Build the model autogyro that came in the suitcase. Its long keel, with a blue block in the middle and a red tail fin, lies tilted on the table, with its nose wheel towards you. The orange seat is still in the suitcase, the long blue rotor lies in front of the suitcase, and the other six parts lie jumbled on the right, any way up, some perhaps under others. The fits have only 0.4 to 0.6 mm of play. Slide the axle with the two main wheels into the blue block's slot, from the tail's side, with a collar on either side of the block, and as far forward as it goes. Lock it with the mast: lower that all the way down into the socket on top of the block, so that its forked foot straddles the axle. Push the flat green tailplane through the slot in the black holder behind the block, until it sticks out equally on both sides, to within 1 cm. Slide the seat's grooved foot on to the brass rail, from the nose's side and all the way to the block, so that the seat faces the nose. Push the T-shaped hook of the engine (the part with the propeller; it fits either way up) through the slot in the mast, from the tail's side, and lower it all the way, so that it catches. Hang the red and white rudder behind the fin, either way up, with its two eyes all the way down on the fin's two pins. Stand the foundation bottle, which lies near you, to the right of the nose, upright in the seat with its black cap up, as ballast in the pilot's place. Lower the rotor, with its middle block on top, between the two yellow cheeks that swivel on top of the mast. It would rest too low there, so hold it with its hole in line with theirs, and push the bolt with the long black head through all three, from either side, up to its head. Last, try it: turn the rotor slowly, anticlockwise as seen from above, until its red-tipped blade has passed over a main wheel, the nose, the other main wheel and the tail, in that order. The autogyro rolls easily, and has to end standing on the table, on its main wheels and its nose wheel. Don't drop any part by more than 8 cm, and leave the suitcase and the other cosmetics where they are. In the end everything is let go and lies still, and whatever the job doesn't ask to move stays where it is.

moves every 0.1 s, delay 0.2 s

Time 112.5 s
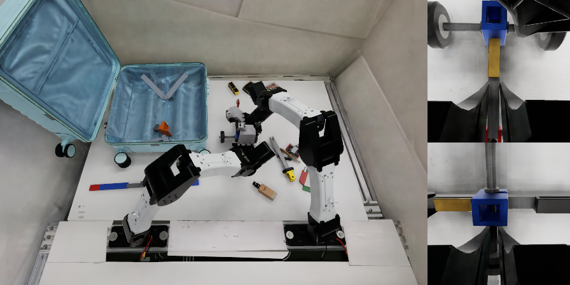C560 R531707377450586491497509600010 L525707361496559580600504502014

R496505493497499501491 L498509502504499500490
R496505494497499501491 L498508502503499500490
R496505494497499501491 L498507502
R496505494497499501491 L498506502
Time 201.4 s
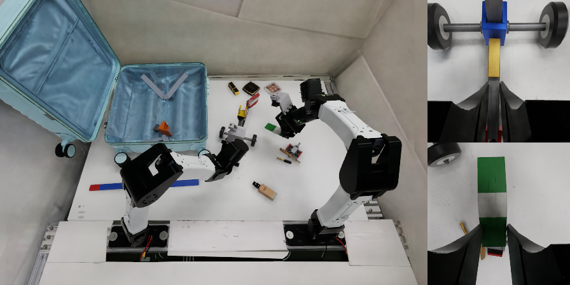C560 R567693376458587527558503582032 L519708363525556579595502469014

R476511511503481511490
R474510513504483511490
R478509509503487510490
R478508504502489509490
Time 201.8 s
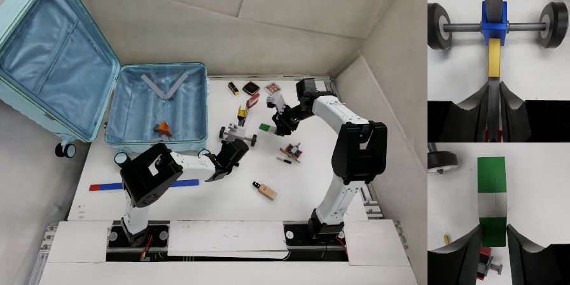C560 R564699382450584521545504589032 L519708363525556579595502469014

R477505504502491509490
R476504505502491509490
R476504504502492508490
R477504503502493508490
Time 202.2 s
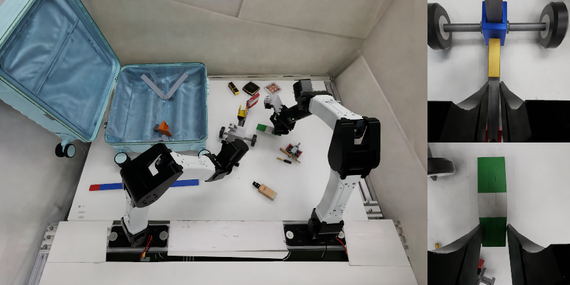C560 R562702384448583519541505591032 L519708363525556579595502469014

R478503502502493508490
R478503503502493508490
R479504502501494508490
R481502501501494507490
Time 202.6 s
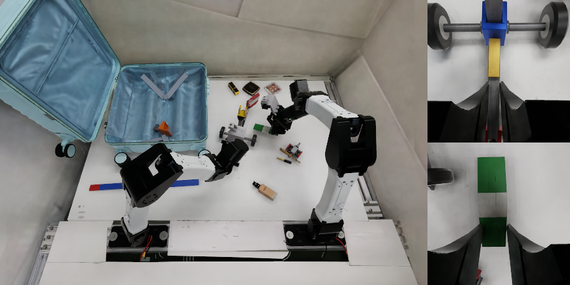C560 R560704385447583519539504592032 L519708363525556579595502469014

R483499499501494507490
R484497499501495507490
R485497498501495507490
R485498498501495507490
